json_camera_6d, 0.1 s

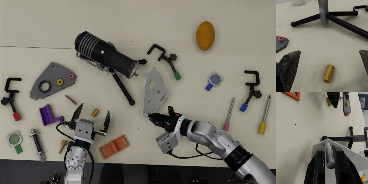R 43 81 767, -81 -17 56, -30 -70 -65, 8. L -141 60 802, 24 -85 46, 96 28 2, 82. Camera 840, 0 -25 -97
{"right": {"position": [0.043, 0.081, 0.767], "rotation": [-0.504, 0.696, -0.511, -0.301, -0.696, -0.652], "gripper": 0.008}, "left": {"position": [-0.141, 0.060, 0.802], "rotation": [0.151, -0.439, -0.886, 0.959, 0.284, 0.023], "gripper": 0.082}}

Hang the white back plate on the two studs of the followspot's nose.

{"right": {"position": [0.043, 0.069, 0.762], "rotation": [-0.425, 0.735, -0.528, -0.150, -0.633, -0.760], "gripper": 0.000}, "left": {"position": [-0.141, 0.060, 0.802], "rotation": [0.151, -0.439, -0.886, 0.959, 0.284, 0.023], "gripper": 0.082}}
